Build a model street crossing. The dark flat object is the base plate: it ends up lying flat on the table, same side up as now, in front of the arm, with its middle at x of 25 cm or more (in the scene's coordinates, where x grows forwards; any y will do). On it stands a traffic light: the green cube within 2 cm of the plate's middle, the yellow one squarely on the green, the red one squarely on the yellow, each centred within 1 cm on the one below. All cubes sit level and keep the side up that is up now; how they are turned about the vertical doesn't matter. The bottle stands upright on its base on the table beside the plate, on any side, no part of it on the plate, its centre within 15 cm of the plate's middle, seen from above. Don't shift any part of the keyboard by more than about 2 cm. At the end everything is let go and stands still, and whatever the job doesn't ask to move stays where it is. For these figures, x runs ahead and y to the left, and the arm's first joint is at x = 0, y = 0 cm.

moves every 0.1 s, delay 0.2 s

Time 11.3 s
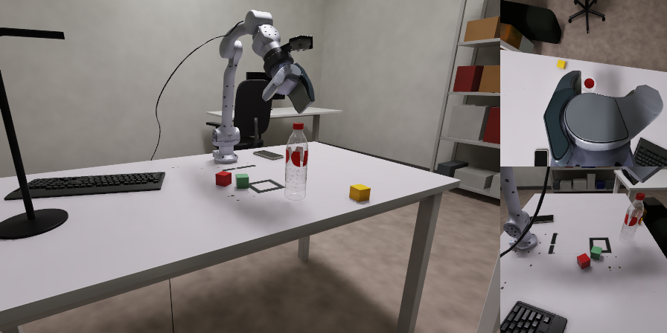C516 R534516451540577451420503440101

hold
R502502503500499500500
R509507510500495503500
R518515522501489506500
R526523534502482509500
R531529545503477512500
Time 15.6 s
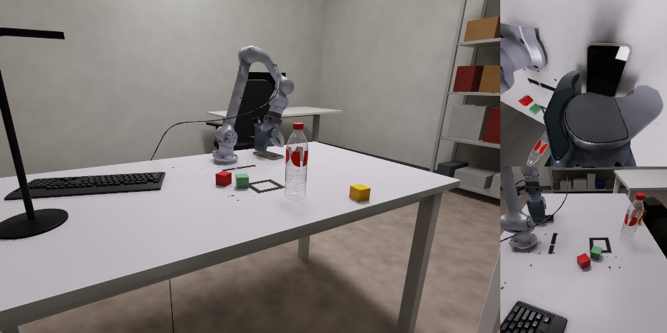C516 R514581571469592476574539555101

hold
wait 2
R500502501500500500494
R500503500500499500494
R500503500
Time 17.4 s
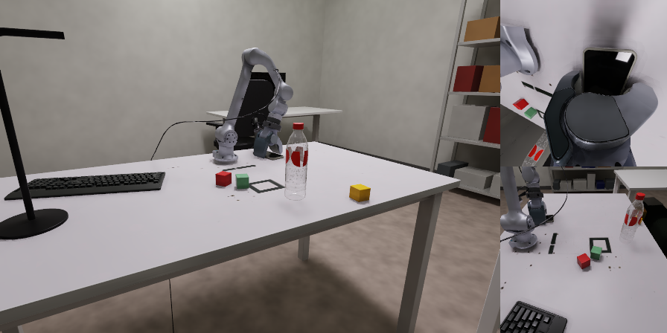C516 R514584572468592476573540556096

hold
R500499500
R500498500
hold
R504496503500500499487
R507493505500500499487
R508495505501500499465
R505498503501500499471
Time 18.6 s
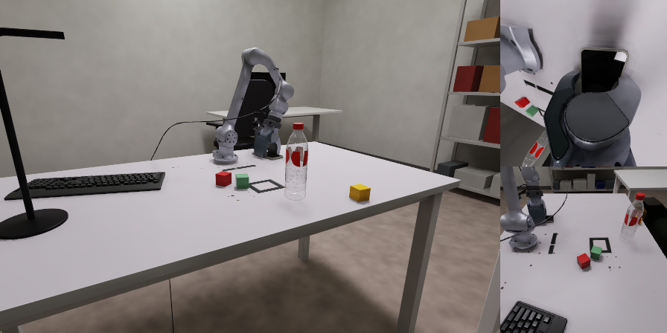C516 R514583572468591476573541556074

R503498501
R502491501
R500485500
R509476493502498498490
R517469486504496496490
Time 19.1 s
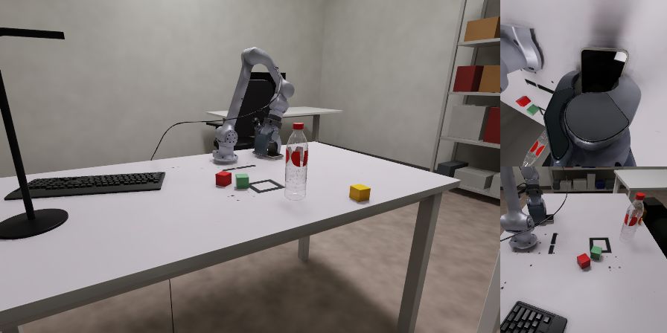C516 R515579572468591475573541556074

R523469481505497495490
R524471478504497495490
R515483486502499496490
R505495496
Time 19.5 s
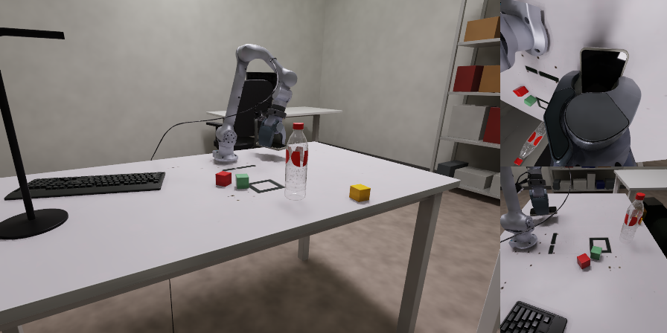C516 R522567565474594479570534563074

hold
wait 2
R502500498
R509502491
R518505480501499499490
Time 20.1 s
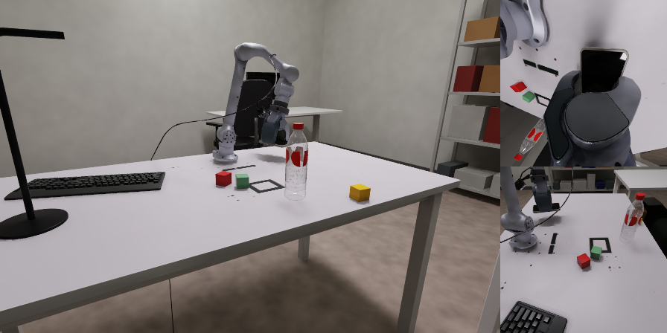C516 R524566564475595479571532563074

R526507469
R530508457500500498490
R531510445
R526511434498500499490
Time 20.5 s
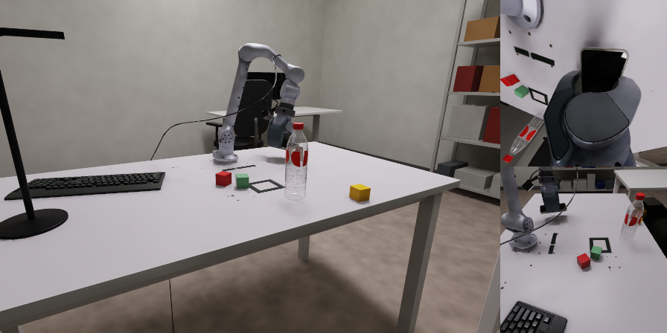C516 R533569552478595480569530566074

R520511425
R511511419498501501490
R501511414497502502490
R491511415497502503490
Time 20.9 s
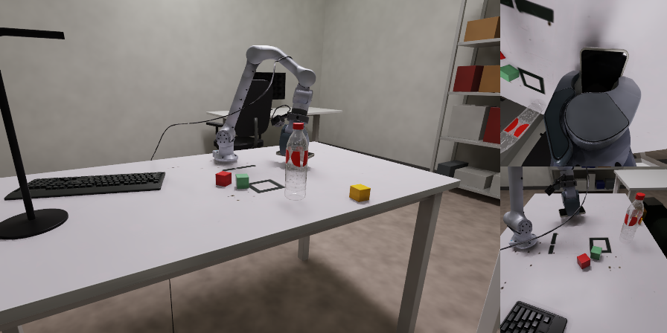C516 R542573523479595477567531567074

R483510421497502503490
R478508430497502503490
R476507442498502503490
R479505457498502503490
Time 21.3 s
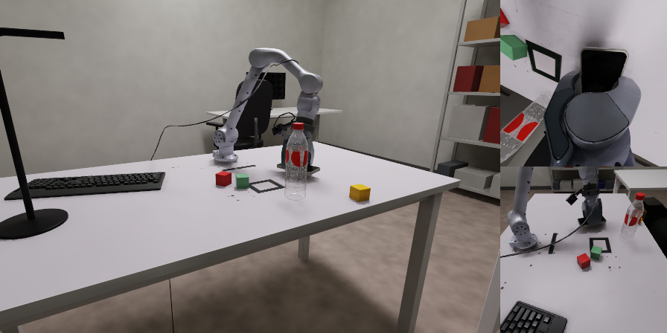C516 R537577491474593473565537566074

R487503474
R496501489
R500500497
hold
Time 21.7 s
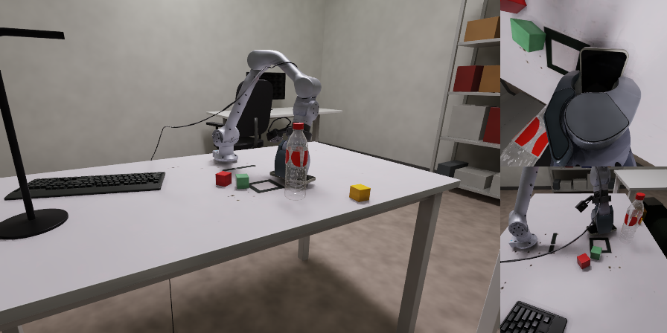C516 R531578480471592472565540564074

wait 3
R501506499
R500512499
R498510501
R496507503
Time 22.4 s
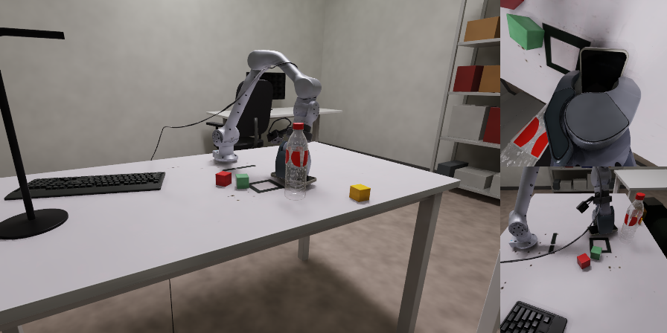C516 R532580478473592471566540564074

R497506502
R497505503501500501514
R497503503501500501510
R497502502501500501507
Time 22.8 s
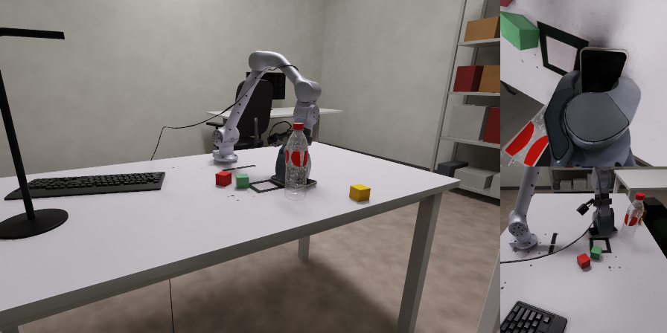C516 R532582479472592471566540564075

R497502502
R497502502
R497502502
R496498500501500501511
R495494497500500500511
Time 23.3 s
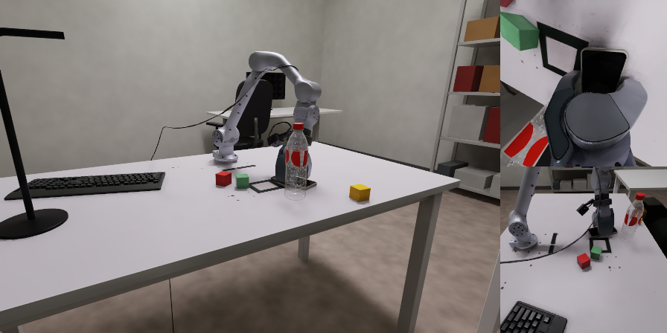C516 R531582479472592471565540564083

R499491496499500499506
R501490497
R492477494504494502479
R483463489508488504479
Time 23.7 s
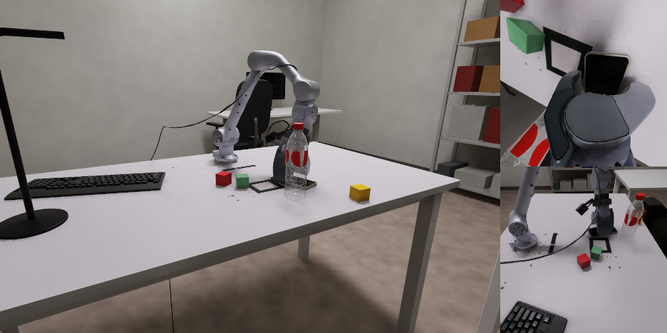C516 R529580479471592472565540565093

R476460483508487504488
R473463482508487504500
R471466481508487504500
R470466481508487504500
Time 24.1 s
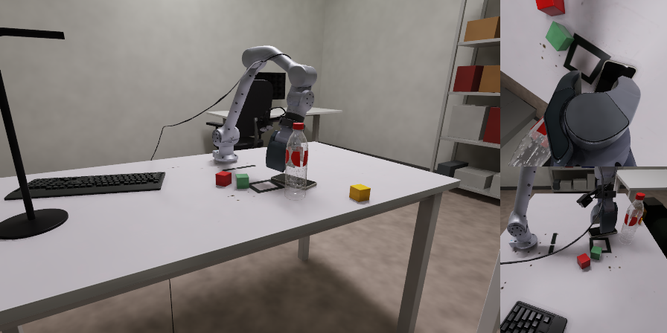C516 R519566475468592479545534582073

R482479488503494502500
R496492493
R502498498
R502498498
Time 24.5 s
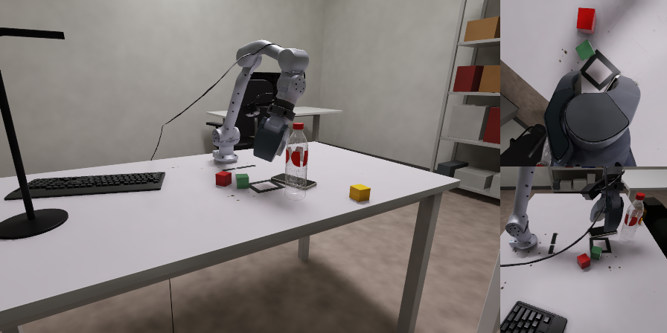C516 R511558471466592483534530589073

R502498498
R501498498
R501498498
R501498499
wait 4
R499501500501498501500
R494503499504494503500
R489506498507489505500
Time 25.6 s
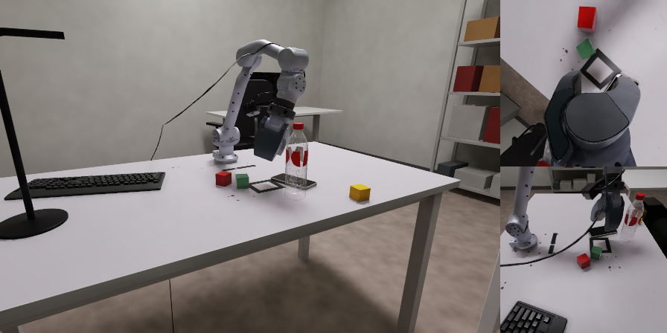C516 R511558470466592482534530589073

R483509497510485508500
R480510498512482509500
R479511498514481509500
R479511499514482509500
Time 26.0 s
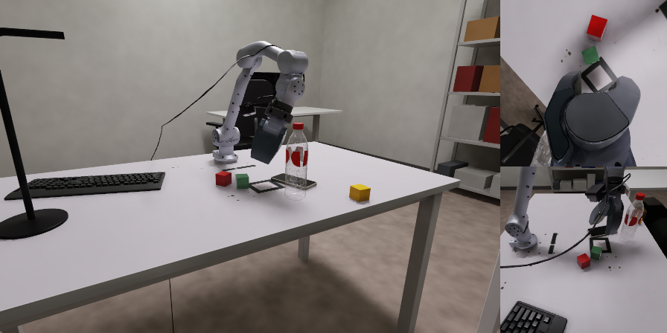C516 R506560469461591485510520597073

R481510500513484507500
R485508500511488505500
R489506501507493504500
R495504501503497502500
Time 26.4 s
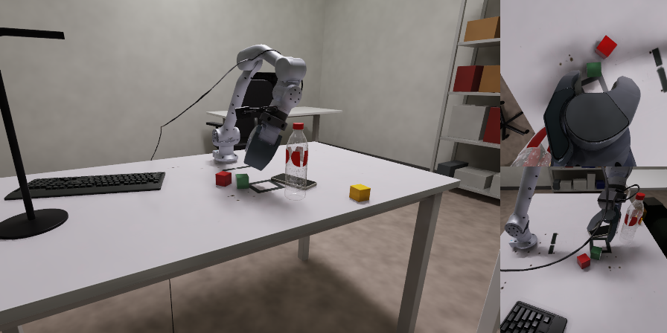C516 R499563468455589491485503599073

R498502502
R498502502
R498502502
R498502502
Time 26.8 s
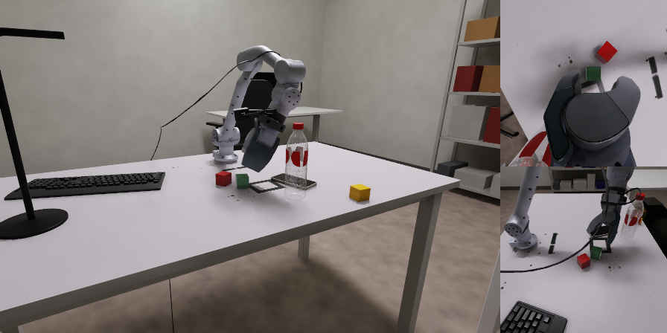C516 R498564468454589491483501599073

R498502502
R498502502
R499501501
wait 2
R497509500
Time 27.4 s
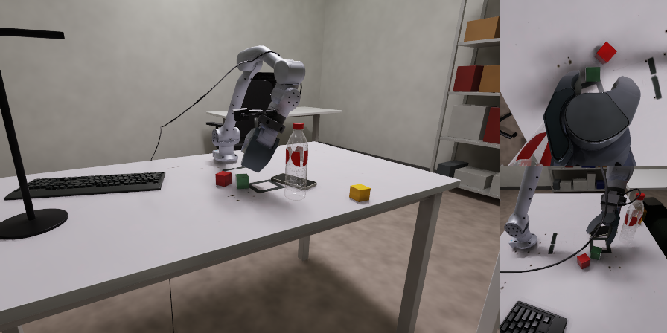C516 R498564468454588492483500599073

R489527500500500502500
R482540503500500504500
R484534506501500503500
R492515505
R497503502
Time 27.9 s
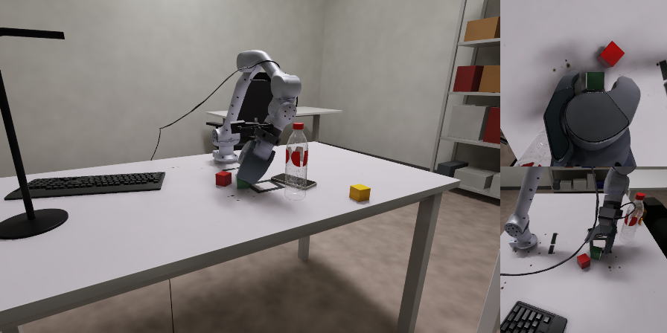C516 R493577469451587491482500598073

hold
hold
hold
hold
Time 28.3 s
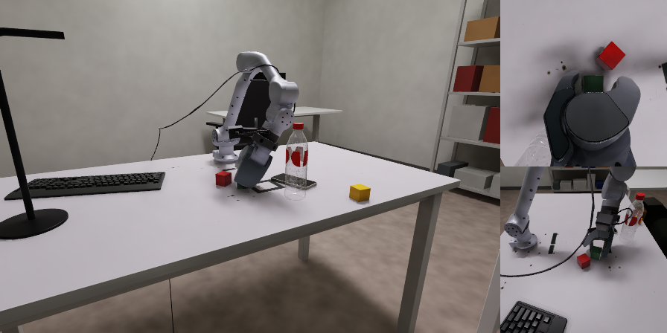C516 R492578469451587492483500598073

R500499502499500500482
R500499505499500500482
R500500504500500500460
R500500501500500500460
R501500500500500500460
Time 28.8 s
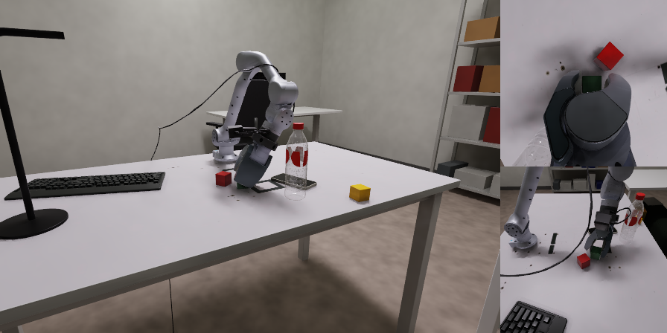C516 R492577471451587491482500598046

R501500500500500500460
R500500500500500500460
R500492500
R500484500
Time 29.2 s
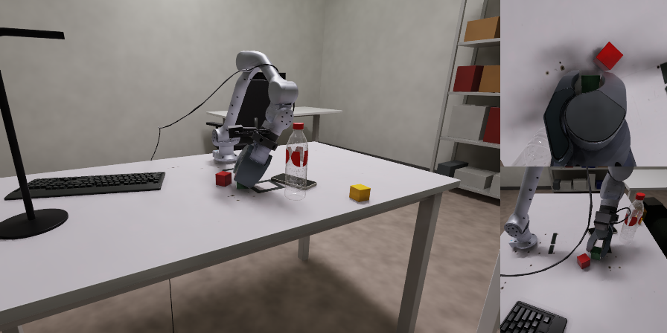C516 R492577470451587491482500598045

R518470498493495498490
R535461498486490496490
R528474499490492497490
R510491500497497499490
